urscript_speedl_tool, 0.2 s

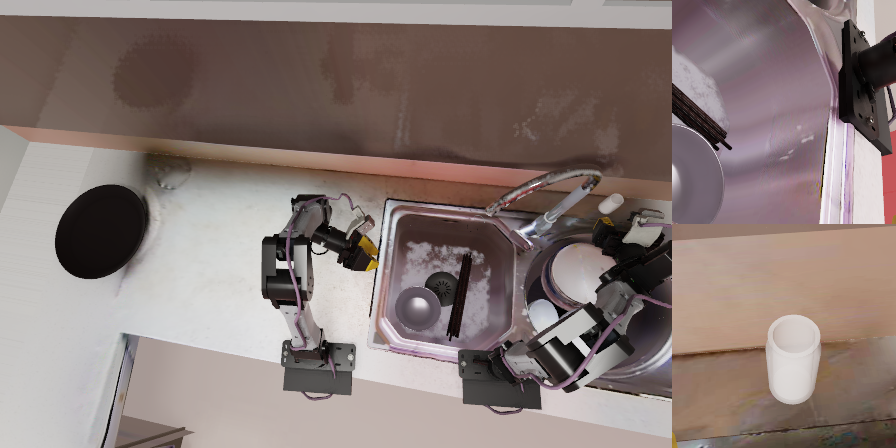R 518 1039 300, 24 49 84, 96 -2 -26, 70. L -71 1062 250, 86 37 -36, 6 -76 -64, 65. Camera 1373, -15 94 31, 99 16 0

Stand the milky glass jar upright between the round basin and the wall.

speedl(in_tool([0.003, -0.001, 0.001, -0.02, 0.01, -0.02]), a=5) # right
rq_move(64) # right
speedl(in_tool([0.000, 0.000, 0.000, 0.00, 0.00, 0.00]), a=5) # left
rq_move(76) # left
